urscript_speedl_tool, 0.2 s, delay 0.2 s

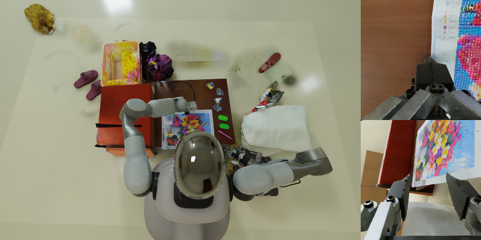R 280 1281 224, -80 28 54, 40 91 11, 41. L 72 1392 544, 24 94 26, 6 25 -97, 0. Camera 1401, 0 95 31, 100 0 0

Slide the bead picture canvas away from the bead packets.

speedl(in_tool([-0.065, 0.084, 0.001, 0.22, 0.32, 0.58]), a=5) # right
rq_move(140) # right
speedl(in_tool([0.008, 0.043, -0.009, -0.02, 0.00, 0.01]), a=5) # left
rq_move(255) # left
